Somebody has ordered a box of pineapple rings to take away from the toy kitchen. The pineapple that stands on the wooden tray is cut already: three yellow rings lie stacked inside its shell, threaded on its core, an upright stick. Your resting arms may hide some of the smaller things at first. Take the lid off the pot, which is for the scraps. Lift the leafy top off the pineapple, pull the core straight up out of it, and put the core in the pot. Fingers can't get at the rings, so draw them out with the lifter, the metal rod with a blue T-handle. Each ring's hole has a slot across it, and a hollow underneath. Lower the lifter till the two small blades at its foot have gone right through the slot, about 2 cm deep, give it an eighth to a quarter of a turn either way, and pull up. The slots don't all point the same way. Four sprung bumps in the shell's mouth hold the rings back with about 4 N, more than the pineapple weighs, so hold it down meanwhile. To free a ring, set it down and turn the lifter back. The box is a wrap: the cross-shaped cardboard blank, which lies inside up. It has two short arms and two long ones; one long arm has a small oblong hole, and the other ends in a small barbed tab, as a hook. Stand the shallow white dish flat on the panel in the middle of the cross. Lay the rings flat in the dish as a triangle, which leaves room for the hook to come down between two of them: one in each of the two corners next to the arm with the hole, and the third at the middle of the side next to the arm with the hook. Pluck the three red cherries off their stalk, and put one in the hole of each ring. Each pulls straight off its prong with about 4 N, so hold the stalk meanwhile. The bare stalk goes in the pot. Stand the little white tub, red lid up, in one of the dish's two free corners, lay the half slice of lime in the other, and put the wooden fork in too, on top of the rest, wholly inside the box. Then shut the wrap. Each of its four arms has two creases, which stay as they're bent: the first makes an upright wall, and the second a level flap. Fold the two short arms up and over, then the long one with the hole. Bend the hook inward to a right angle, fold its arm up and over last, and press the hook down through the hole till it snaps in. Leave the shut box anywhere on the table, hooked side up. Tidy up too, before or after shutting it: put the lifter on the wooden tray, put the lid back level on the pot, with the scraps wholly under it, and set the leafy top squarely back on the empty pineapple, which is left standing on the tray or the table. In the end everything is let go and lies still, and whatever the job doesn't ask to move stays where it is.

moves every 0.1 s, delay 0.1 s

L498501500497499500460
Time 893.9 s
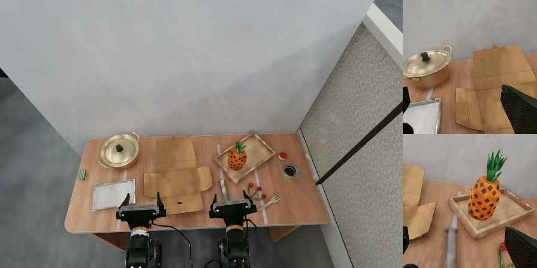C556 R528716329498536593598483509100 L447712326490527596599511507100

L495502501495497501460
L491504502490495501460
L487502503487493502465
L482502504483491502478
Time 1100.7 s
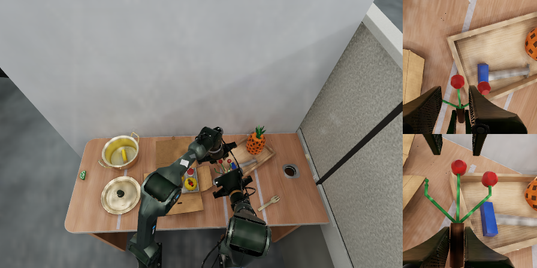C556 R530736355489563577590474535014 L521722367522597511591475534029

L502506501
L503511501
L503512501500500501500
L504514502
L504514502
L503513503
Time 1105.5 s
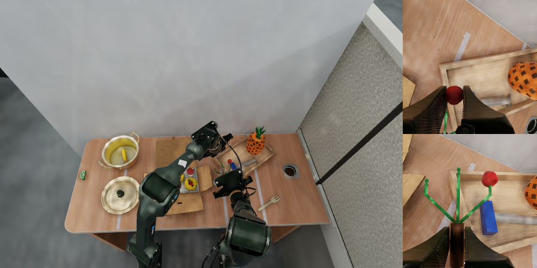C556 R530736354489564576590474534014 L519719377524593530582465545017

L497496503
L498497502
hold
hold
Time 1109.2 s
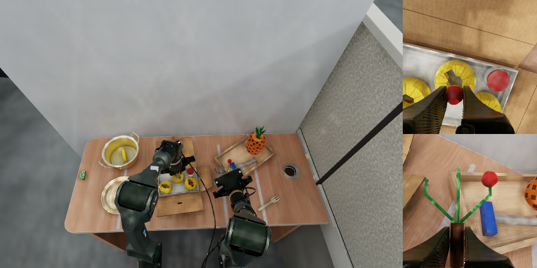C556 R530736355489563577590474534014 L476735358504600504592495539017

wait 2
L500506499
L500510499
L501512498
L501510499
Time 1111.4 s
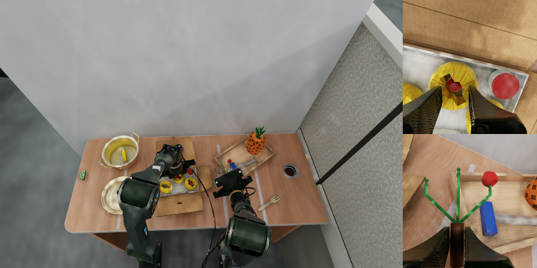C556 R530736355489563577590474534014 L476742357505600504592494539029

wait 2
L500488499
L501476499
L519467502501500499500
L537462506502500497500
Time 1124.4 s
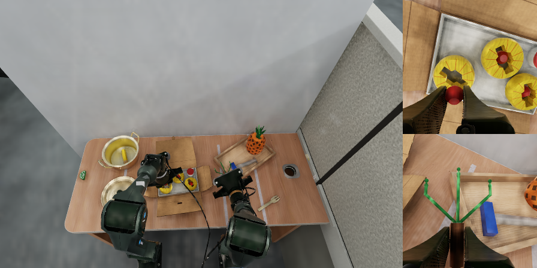C556 R530736354489563577590474535014 L463735344505600504591494540018

L500503499
L500502499
hold
hold
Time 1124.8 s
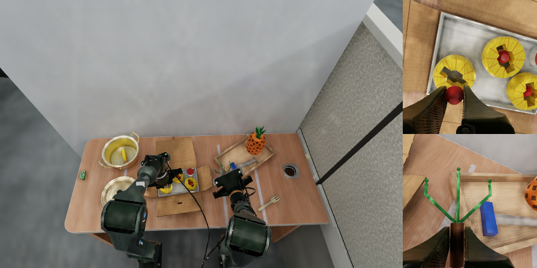C556 R530736354489563577590474535014 L463736344505600504592494539018

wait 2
L499505502
L498508503499500501500
L498510504
L498508503
L498508502
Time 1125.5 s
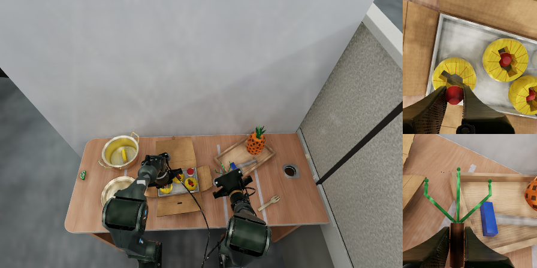C556 R530736354489563577590474535014 L463738345504600503592495539018

L499509501
L499510500
L499510500
L499507500
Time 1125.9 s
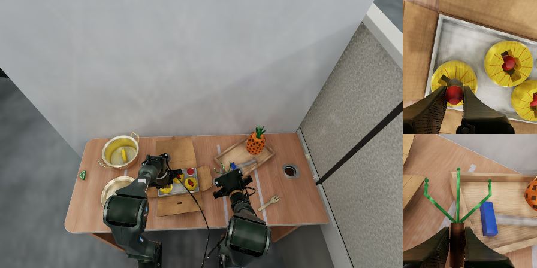C556 R530736354489563577590474535014 L463741345504600504592495539018

L499504500
L499502500
hold
L500502499
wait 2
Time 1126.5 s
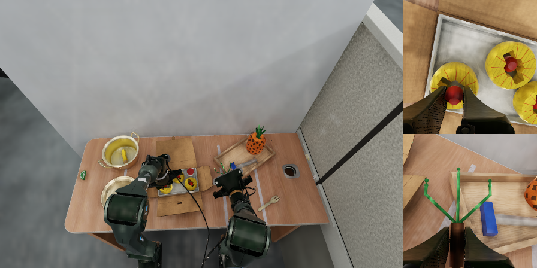C556 R530736354489563577590474535014 L463741345504600503592495539018

hold
hold
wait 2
R497487501500499499500 L500500500500500500514
R494473502500498499500 L500500500500500500512
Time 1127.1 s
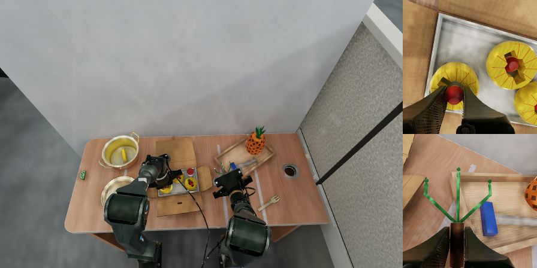C556 R530735355489562577591474534014 L462742345504600503592495539022

R481476505498493497500 L500500500500500500507
R470486507496489494500
R464494508496488492500
R463496510496489493500 L499492500500500500517
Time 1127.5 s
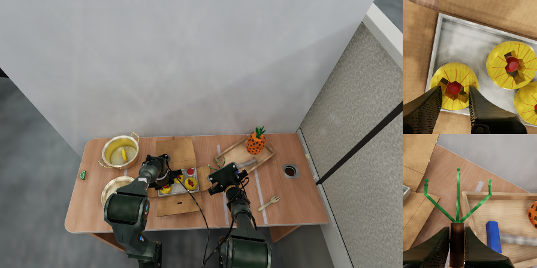C556 R520728357482564575585471545014 L462742345504600503592495539029

R463497511495489494500 L498483499500501500517
R462499511494489494500 L497476499500501500509
R475502507494493495500 L497479500
R475503507494494495500 L485482497500502501500
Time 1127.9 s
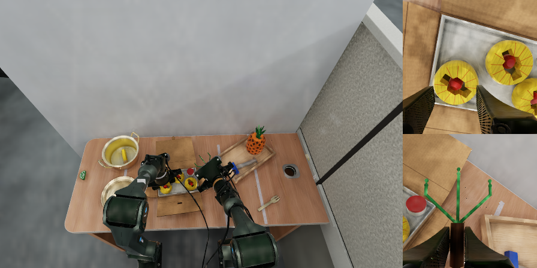C556 R506725360476567571577468556014 L462737345504600503592495539045

R471503508494494495500 L473483494500503502500
R463502510493493494500 L464482491501505502500
R474503507495496495500 L474486493501504502500
R475503507495497495500 L473488491500505502500
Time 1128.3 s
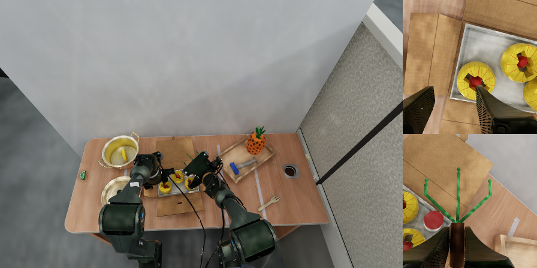C556 R497725362474570566571468563014 L454734344503600504593496536045

R471503508494498495500 L468489488500505502500
R464502511494497494500 L462488486500506503500
R475502508495498495500 L473491489500505502500
R475503507495499496500 L472492491499505502500
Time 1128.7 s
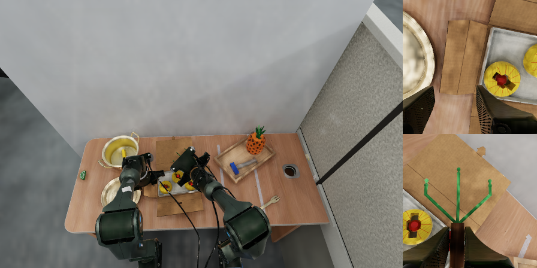C556 R484724365474574561567468567014 L442730340500600505595499531045

R472503508494499495500 L468491492499505502500
R464502510494499495500 L461490492500506502500
R475502507496499496500 L472490496501504502500
R475503507495500496500 L471491500502504502500
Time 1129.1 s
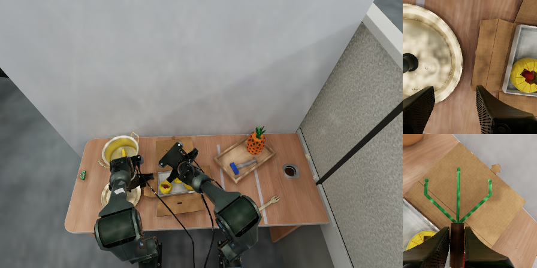C556 R475723368475577558565469569014 L433730338499600503596500527045

R471503508494501496500 L467491503501504502500
R464502510493501496500 L459492505501506503500
R474503506495500497500 L471495503500505502500
R475503506495501497500 L472497505500504502500
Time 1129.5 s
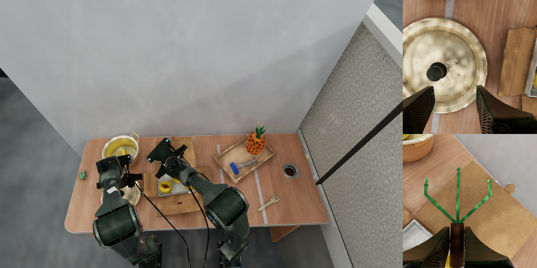C556 R462722370476580554565472571014 L421728338496600505598502522045

R471502507494501497500 L468498508500504501500
R465501510493501498500 L461499511500504502500
R475502505494500498500 L472498508500504501500
R474503505494501499500 L473499511501503501500
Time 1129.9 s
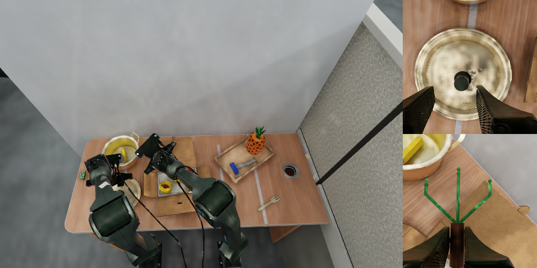C556 R452722373476583550566476571014 L410729340495600504598504519045

R470503507493501499500 L469501515501503501500
R463502509493501499500 L463502518501503502500
R474503505494500499500 L473500514501503501500
R474503504494500500500 L473500514501503502500
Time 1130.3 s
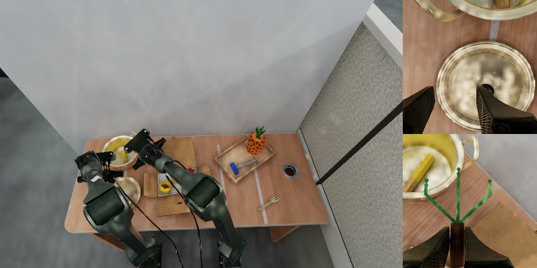C556 R440721376475585546568481571014 L401730344494600505599505515045

R470502506494500501500 L469501516501503502500
R464501508493500502500 L463502519501503502500
R475502504495499500500 L474500513
R474503503495498501500 L473500513501503501500
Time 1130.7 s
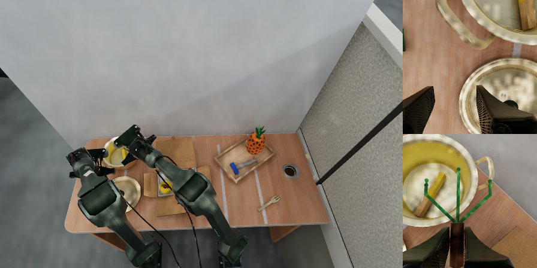C556 R430720379472587541569488571014 L390732349492600506599507513045

R470502506494498503500 L470500515501503501500
R464501508494498505500 L464501518500503502500
R468502505495498504500 L464502518500503501500
R476503502496497503500 L467501516500503501500
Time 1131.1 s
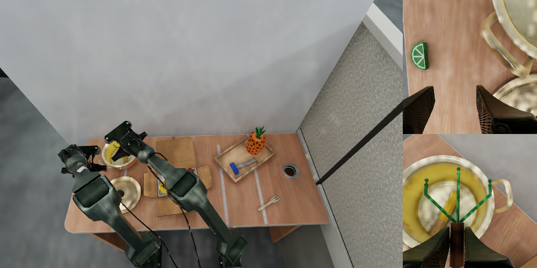C556 R418720382466586537569496572014 L379734355490599507599509509045

R483503501497497502500 L472501513500503501500
R487503501498498501500 L477500510
R492503500 L484498507
R497504499 L487497505500502500500
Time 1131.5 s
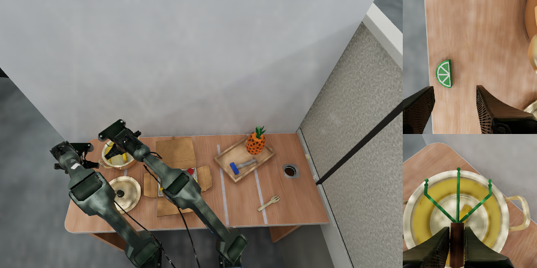C556 R413719383462586535568499574014 L370736359490599507599510507045

R500504498 L489497505
R501504498 L490497504
R501504498 L491497504
R501504498 L492497503
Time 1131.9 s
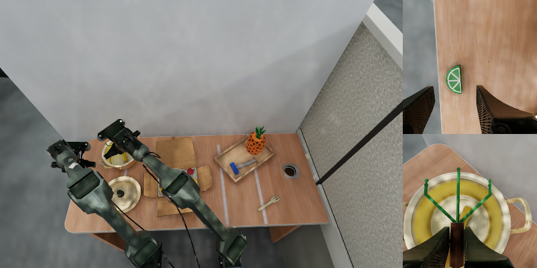C556 R413720383463586535568499574014 L367737360489599507599510505045

R501504499 L492497503500501500500
R501502499 L492496503
L494496503
L497496501
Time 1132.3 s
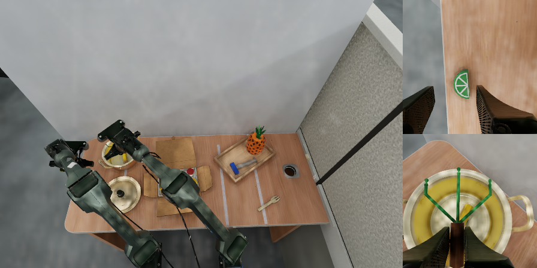C556 R413720382464587534567499574014 L364737362489599507599511504045

L499495500
L499495499
L499495499
L499495499
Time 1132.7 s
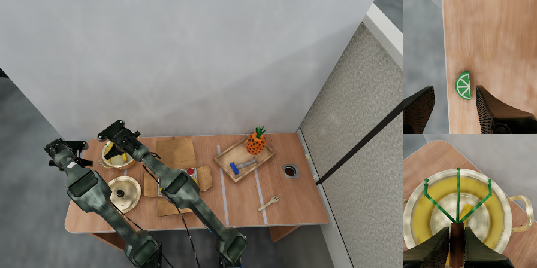C556 R413720382464587534567499574014 L364737362489599507599511504045

L500496499
L500498500
L500498501
L500498501
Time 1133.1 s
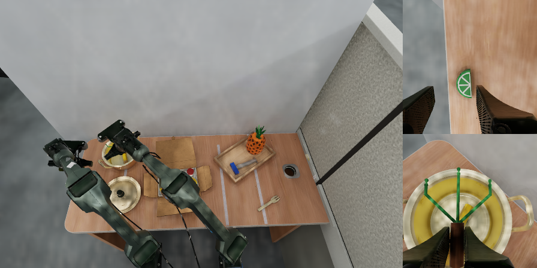C556 R413720382464587534567499574014 L364736362489599507599510504045

hold
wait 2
R496510503499498500500
R492520505499497500500
R493529505
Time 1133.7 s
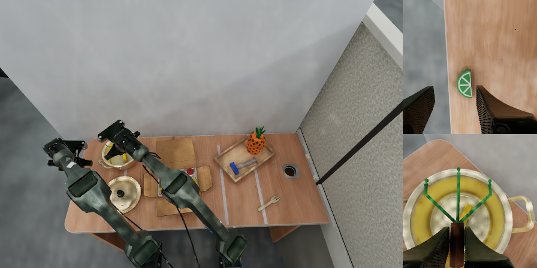C556 R412721383463587534566499575014 L364736362489599507599510504045

R495533503
R496528503
R497522504
R497517504
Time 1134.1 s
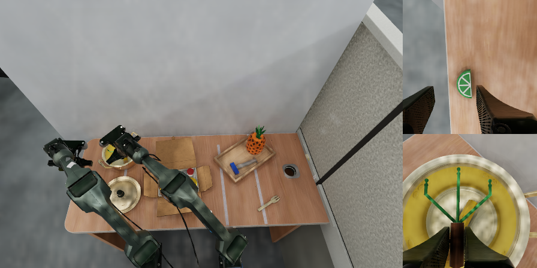C556 R411732382464588531565499576014 L364736362489599507599510504045

R497513504
R497510504
R498509503
R498509503
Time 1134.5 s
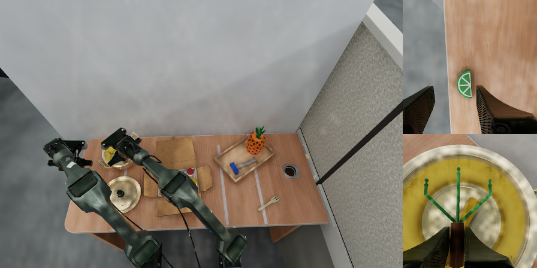C556 R411736382464588532565499576014 L364736362489599507599510504045

R498510503
R498509503
R498509503
R498507503
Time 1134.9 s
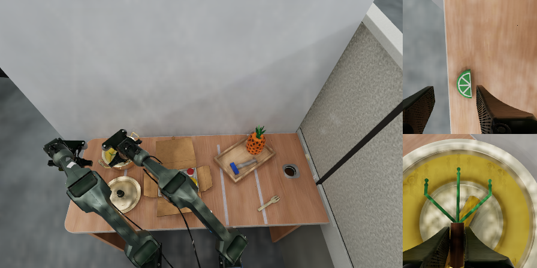C556 R411738382463587532565499576014 L364736362489599507599510504045

R499505503
R499503503
R499503503
R499502503
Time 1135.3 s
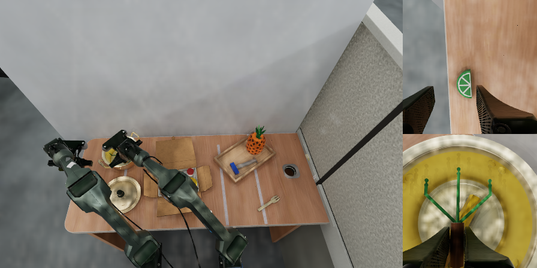C556 R411739382464588532565499576014 L364736362489599507599510504045

R499502503
R499502502
R500502502
R500502501
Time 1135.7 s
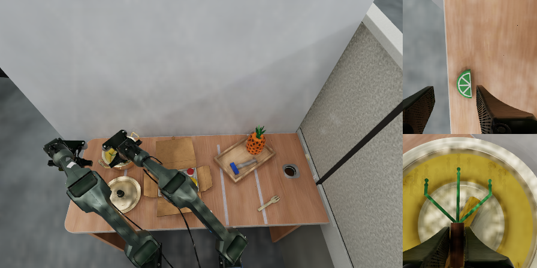C556 R410739383463587532564499576014 L364736362489599507599510504045

hold
hold
hold
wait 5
R500499501500500500514 L501508497498503498500
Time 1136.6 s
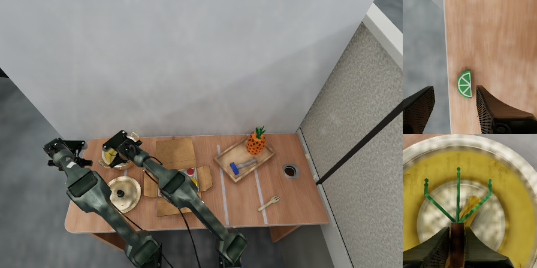C556 R410740383463587532565499576014 L364736362489599507599510504045

R500499501500500500512 L502517495495505496500
R501499501500500500507 L502527495494505494500
L502534495493503493500
R501491499 L502532496495502495500
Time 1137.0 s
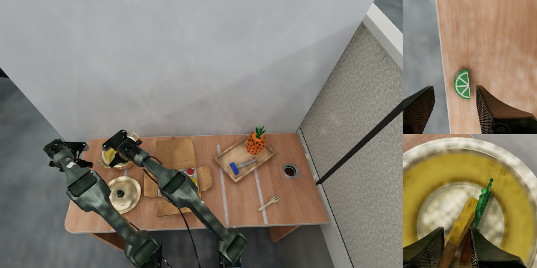C556 R410739383463587533565499576025 L364741361494600503600506499045

R501481499 L501526498497501497500
R501473498500500501500 L500516499
R501472498 L500511499
R502474497 L500508499
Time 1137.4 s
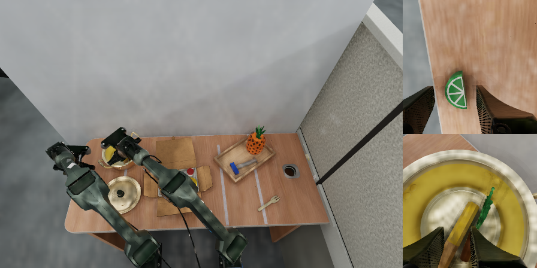C556 R410734384462587533565500576025 L365746360497600501600503499045

R502474498501500501500 L500507499
R502481497 L499507499
R501483498 L500506499
R501484498 L500505499
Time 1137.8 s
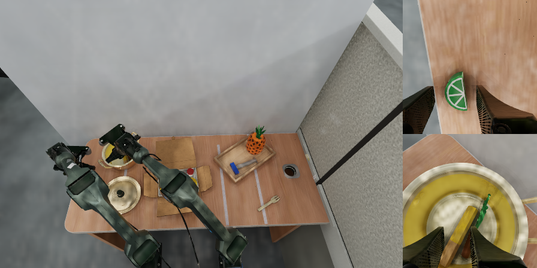C556 R410728384461586534565500576025 L365747360497600501600503499045

R502485498 L500503500
R502487497
R502489497
R501489498
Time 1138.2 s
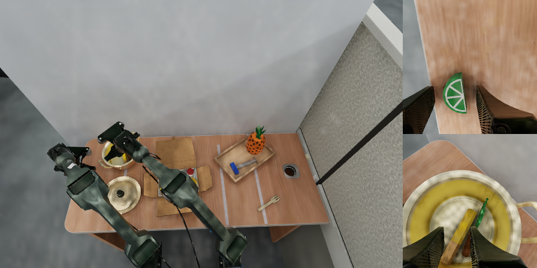C556 R410724384461585534565500576025 L365748360498600500600502498045

R501492498
R502498497 L500499500500500500466
R502502497 L500499500500500500466
R502503497 L500499500500500500480
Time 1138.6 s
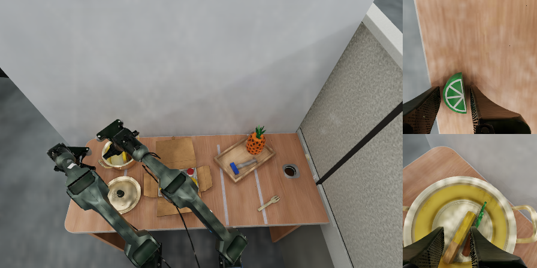C556 R410721384460585535565500576025 L365748360498600500600502498021

R501502497 L500499500500500500491
R501503498 L500499500500500500491
R501502498 L500499500500500500491
hold
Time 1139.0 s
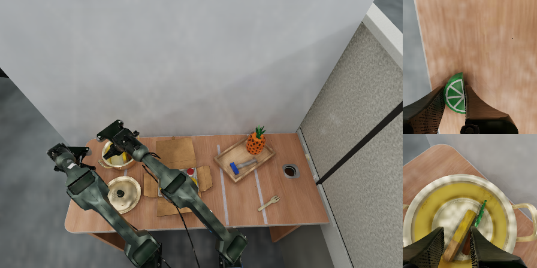C556 R410722383461586534565500576025 L365748360498600500600502498021

hold
hold
hold
hold
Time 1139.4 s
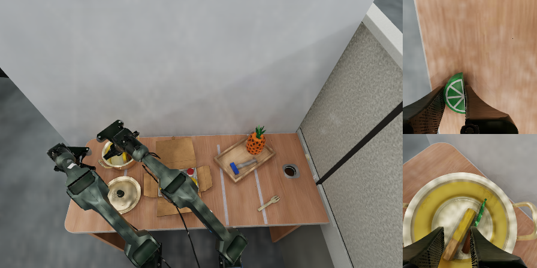C556 R410722383461586534565500576025 L365748360498600500600502498021

hold
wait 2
R503503506499503503474
R506506513498507505474
R510510523497512508488
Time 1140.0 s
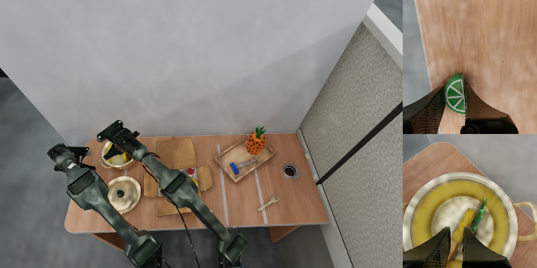C556 R411724384461586533566501575000 L365748360498600500600502498021

R512508530496515510500
R511507526497513509500
R508511520497510506500
R504512514497507504500
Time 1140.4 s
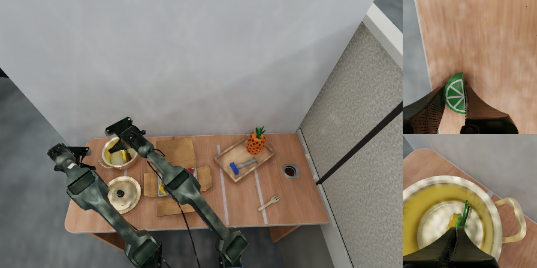C556 R414726391460584535575509566000 L365748360498600500600502498021

R502513510498505503500
R502509507498504503500
R502507506499503502500
R501507505
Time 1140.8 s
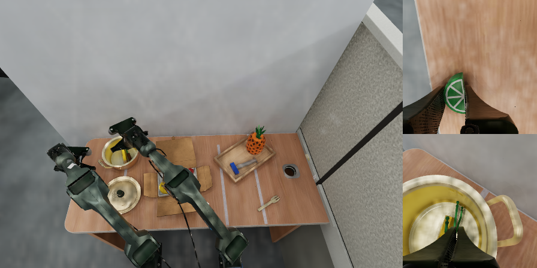C556 R415730393459585535578512562000 L365748360498600500600502498021

R500509504
R501511503499501500500
R501511503
R501511503
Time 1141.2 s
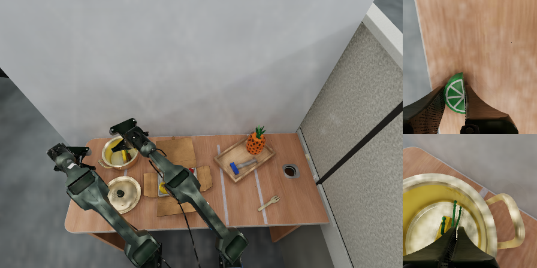C556 R415733394460585534578512562000 L365748360498600500600502498021

R501506503
R501502503
R501501503
R501500503
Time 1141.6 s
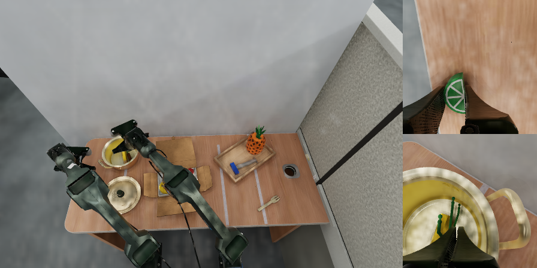C556 R415735393461586534578512562000 L365748360498600500600502498021

R501499504
R501499504
R501499503
hold
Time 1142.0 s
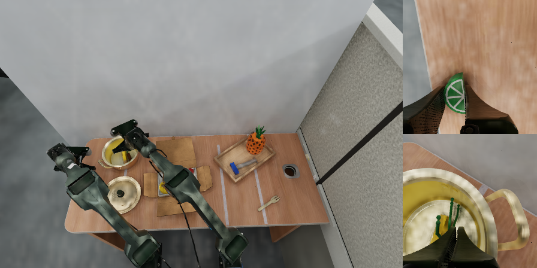C556 R415735394460585534578512561000 L365748360498600500600502498021

hold
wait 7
R497499499
R494499497500501501500
R492499496
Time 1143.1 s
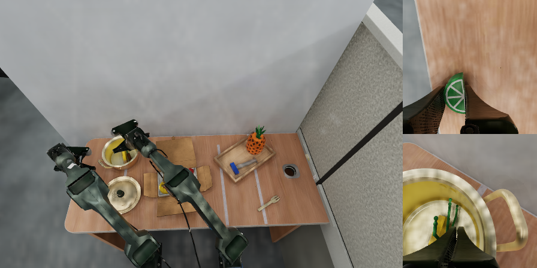C556 R415735394460585534578513561000 L365748360498600500600502498021

R491500495501500501500
R491501496
R490503495
R491503495501499500500
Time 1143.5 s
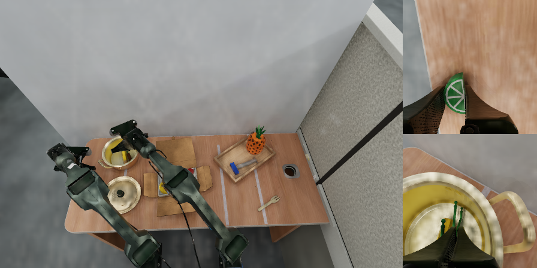C556 R413734393458584535579514560000 L365748360498600500600502498021

R490504495
R490506496501500500500
R492506497
R492507497
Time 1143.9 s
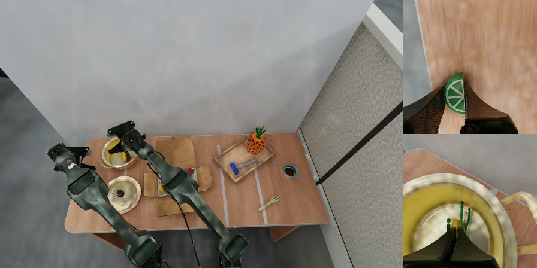C556 R411734392457584535579516559000 L365748360498600500600502498021

R492507497
R492507497
R492508496
R493507496
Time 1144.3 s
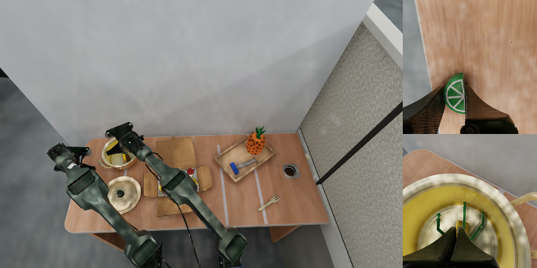C556 R408735391457583536579516559000 L365748360498600500600502498021

R494508496501499499500
R495509495
R494511496
R492508496
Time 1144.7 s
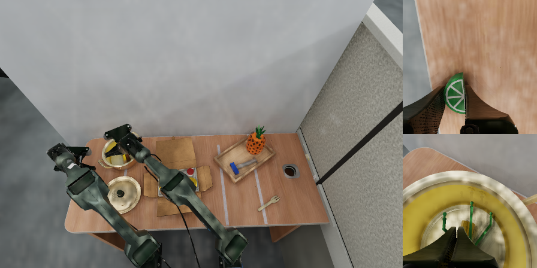C556 R406737390456583535579516560000 L365748360498600500600502498021

R493507497
R494509496502499499500
R495510496
R494510497502500500500
